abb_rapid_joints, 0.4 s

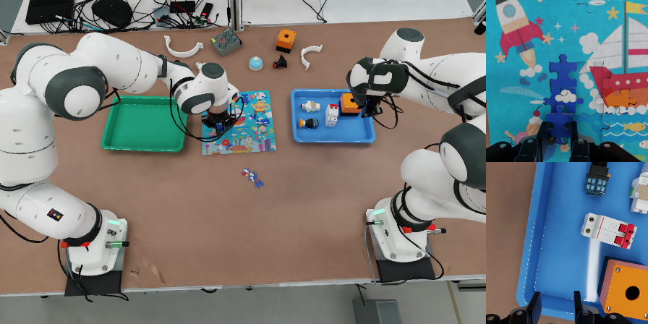R joints -36 -24 52 -157 30 137 -107, 370 -449 152, 0 0 -100, 99 14 0, 36. L joints -31 33 -18 -117 20 147 -63, 397 92 22, 1 1 -100, 1 -100 -1, 26. Camera -233 9 1076, 41 0 -91, -4 -100 -1
T_ROB_R: MoveAbsJ [-36.4,-24.1,52.1,-157.1,29.7,137.4,-107.1], vmax, fine, tool0;
T_ROB_R: g_MoveTo 35.9;
T_ROB_L: MoveAbsJ [-30.6,33.3,-17.5,-116.9,19.9,146.8,-63.0], vmax, fine, tool0;
T_ROB_L: g_MoveTo 25.8;

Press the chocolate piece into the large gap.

T_ROB_R: g_MoveTo 36.3;
T_ROB_L: MoveAbsJ [-30.8,32.5,-17.8,-116.9,18.2,146.2,-62.5], vmax, fine, tool0;
T_ROB_L: g_MoveTo 15.3;
